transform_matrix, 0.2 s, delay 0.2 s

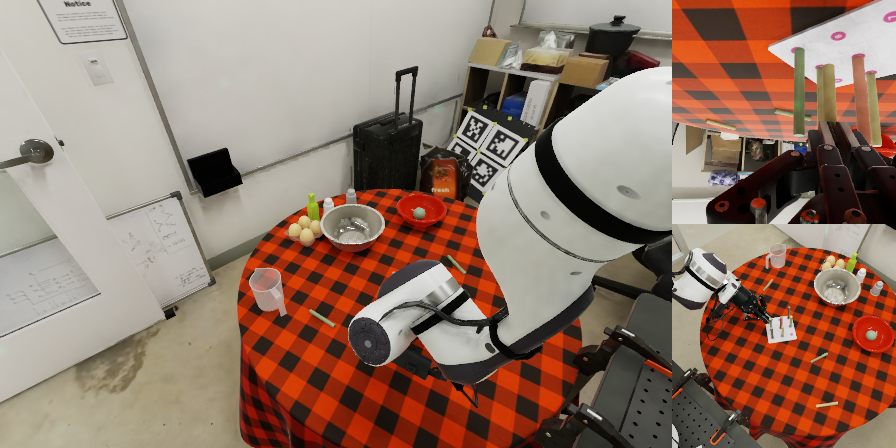R 531 50 93, 20 -77 -61, 97 24 0, 8. Camera 304 512 709, 59 -52 -62, -69 -73 -4
matrix: -0.143 0.970 0.196 0.531 0.588 0.243 -0.771 0.050 -0.796 0.005 -0.605 0.093; gripper: 0.008

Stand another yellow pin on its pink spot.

matrix: -0.161 0.966 0.204 0.537 0.587 0.260 -0.766 0.058 -0.793 -0.003 -0.609 0.076; gripper: 0.000
